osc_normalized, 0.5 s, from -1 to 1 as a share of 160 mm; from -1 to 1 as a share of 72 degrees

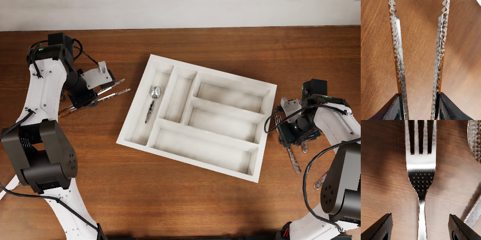R 313 -309 35, 2 1 -100, 23 -97 0, 51. L 427 293 99, 6 -14 -99, -87 -49 1, 33. Camera 32 29 912, 37 0 -93, -2 -100 0

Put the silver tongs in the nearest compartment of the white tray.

[-0.004, -0.002, -0.091, 0.001, -0.001, 0.001, -0.09, -0.335, -0.806, 0.042, -0.003, -0.008, -0.246, 1.00]
